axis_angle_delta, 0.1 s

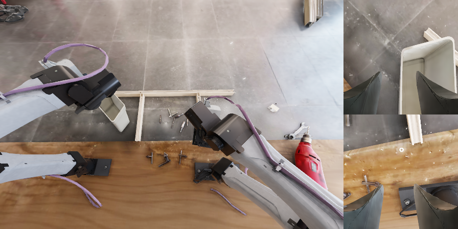R 124 -219 112, 28 -5 -96, -13 -99 2, 39. L 273 262 204, 53 69 -50, 75 -65 -11, 45. Camera 30 -103 618, 38 3 -92, 4 -100 -2

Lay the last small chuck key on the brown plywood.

right position: 3.0 -2.1 1.9; rotation: 0.08 -0.53 0.84 6.5; gripper: 4.0
left position: 0.0 0.0 0.0; gripper: 4.6
